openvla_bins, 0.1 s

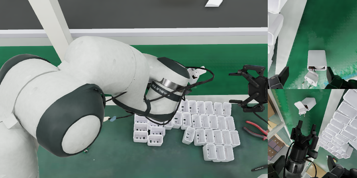R 320 -4 796, -78 -5 62, 8 98 18, 89. L 211 -41 969, 59 8 80, -39 -84 37, 80. Camera 951, 0 -41 -91

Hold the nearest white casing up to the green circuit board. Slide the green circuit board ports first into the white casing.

done
